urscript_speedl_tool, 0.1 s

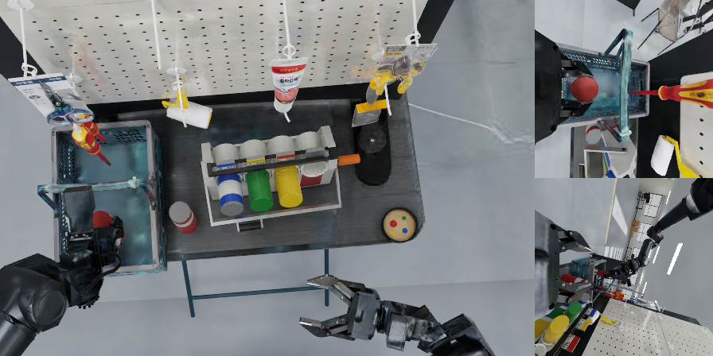R 67 1334 84, -98 -1 19, 19 -26 95, 63. L -314 1399 229, -4 85 53, 100 0 8, 44. Camera 1603, 0 97 22, 100 0 0

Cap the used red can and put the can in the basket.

speedl(in_tool([0.008, -0.019, 0.023, 0.08, 0.08, -0.50]), a=5) # right
rq_move(103) # right
speedl(in_tool([-0.083, -0.002, 0.132, 0.00, 0.00, 0.00]), a=5) # left
rq_move(255) # left
